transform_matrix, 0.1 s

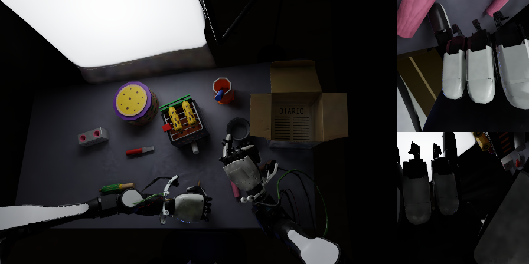R 430 -226 100, 53 43 -73, -53 -51 -68, 88, tips 35 131 69, 39 14 77, 22 73 5, 37 71 -9, 48 71 -25. L 268 -62 12, -35 4 -94, -17 -99 2, 32, tips 45 -100 70, 44 -41 73, 22 -72 11, 34 -72 -3, 47 -70 -18. Camera 312 -245 867, 22 19 -96, 0 -98 -20
right matrix: 0.661 -0.529 0.532 0.430 -0.749 -0.506 0.427 -0.226 0.044 -0.681 -0.731 0.100; gripper: 0.088; thumb: 0.035 0.131 0.069; index: 0.039 0.014 0.077; middle: 0.022 0.073 0.005; ring: 0.037 0.071 -0.009; little: 0.048 0.071 -0.025
left matrix: 0.922 -0.167 -0.350 0.268 -0.162 -0.986 0.044 -0.062 -0.353 0.016 -0.936 0.012; gripper: 0.032; thumb: 0.045 -0.100 0.070; index: 0.044 -0.041 0.073; middle: 0.022 -0.072 0.011; ring: 0.034 -0.072 -0.003; little: 0.047 -0.070 -0.018

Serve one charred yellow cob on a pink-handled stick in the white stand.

right gripper: 0.093; thumb: 0.035 0.130 0.069; index: 0.040 0.015 0.077
left matrix: 0.925 -0.168 -0.341 0.267 -0.157 -0.986 0.060 -0.062 -0.347 -0.002 -0.938 0.008; gripper: 0.000; thumb: 0.045 -0.091 0.068; index: 0.044 -0.048 0.071
